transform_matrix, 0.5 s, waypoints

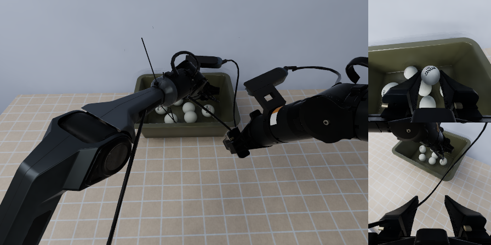R 327 -89 148, 49 31 -81, 54 -84 1, 65. L 572 3 73, 69 -8 -72, -12 -99 -1, 39. Camera 15 23 519, 69 2 -72, 0 -100 -2
right matrix: 0.681 0.540 0.494 0.327 0.442 -0.842 0.310 -0.089 0.584 0.007 -0.812 0.148; gripper: 0.065
left matrix: 0.711 -0.119 0.693 0.572 -0.091 -0.993 -0.077 0.003 0.697 -0.008 -0.717 0.073; gripper: 0.039

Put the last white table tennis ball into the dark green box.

right gripper: 0.066
left matrix: 0.687 -0.130 0.715 0.584 -0.092 -0.992 -0.092 -0.011 0.721 -0.003 -0.693 0.055; gripper: 0.034
